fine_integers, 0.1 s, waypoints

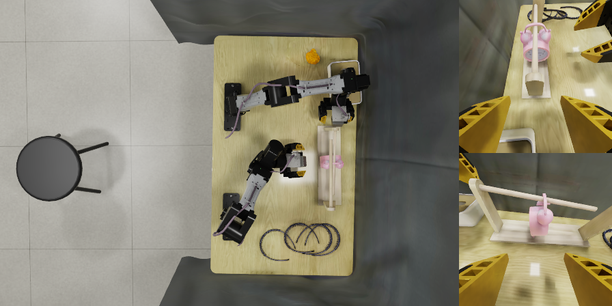R 281 17 110, 89 1 -45, 6 -99 10, 80. L 401 174 138, 2 -76 -66, -100 -2 -1, 74. Camera 28 108 2028, -2 -3 -100, 100 1 -2
28058,1677,11043,26279,1624,16169,7970,40111,17444,13801,17281,-17096,8023,7357

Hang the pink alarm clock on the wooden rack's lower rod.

27855,1165,11520,26258,1383,16355,8020,40053,17482,13757,17466,-17116,7946,7408
